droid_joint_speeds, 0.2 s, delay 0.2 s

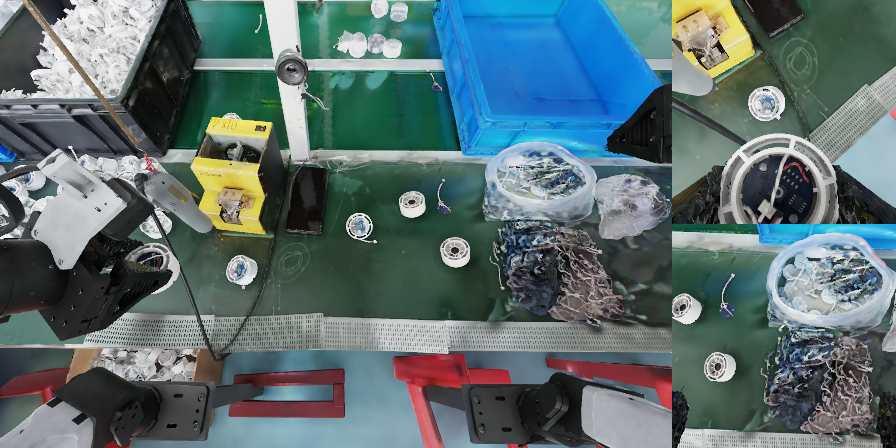R joints -13 77 100 -84 -7 -12, 278 -348 319, 48 2 -88, 2 -100 -1, 94. L joints -23 50 68 -78 9 13, 160 214 252, 39 -33 -86, -63 -78 1, 51. Camera 52 -2 565, 45 1 -89, 1 -100 -1

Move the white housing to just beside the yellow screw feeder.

[0.00, 0.00, 0.00, 0.00, 0.00, 0.00, 0.00, 1.35, 0.03, -0.06, -0.21, 0.42, 0.72, 0.52]
